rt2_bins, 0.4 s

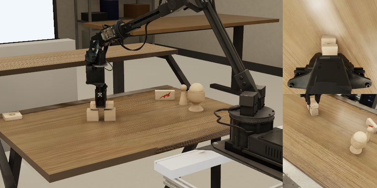R 367 163 51, 1 0 -100, 84 -54 1, 28. Camera -623 732 366, 79 -56 -25, -58 -82 -1

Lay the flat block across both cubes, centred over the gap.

0 128 128 128 128 127 128 255
